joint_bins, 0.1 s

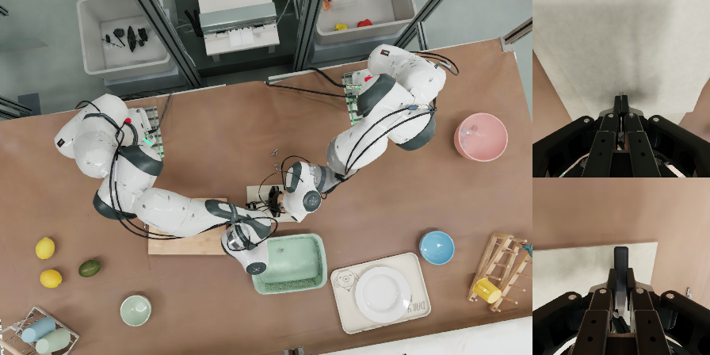R joints 32 44 12 -93 17 110 125, 348 -64 38, -58 4 -81, -81 2 58, 12. L joints -34 34 -21 -122 -35 168 -99, 347 1 21, -5 -39 -92, 99 -14 0, 4. Camera 344 -4 1380, -7 1 -100, 18 98 0

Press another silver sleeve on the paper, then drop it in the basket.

126 122 128 122 128 127 126 0 126 124 131 128 130 124 126 0
